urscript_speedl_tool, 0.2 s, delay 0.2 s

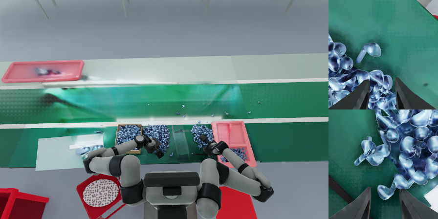R 272 1247 440, -21 95 23, 75 1 66, 33. L -101 1239 434, 8 99 -8, -79 1 -61, 28. Camera 1260, -2 85 53, 100 2 0

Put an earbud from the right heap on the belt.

speedl(in_tool([0.003, -0.001, -0.004, -0.01, 0.00, -0.02]), a=5) # right
rq_move(199) # right
speedl(in_tool([0.000, -0.005, -0.006, -0.03, 0.00, 0.01]), a=5) # left
rq_move(214) # left
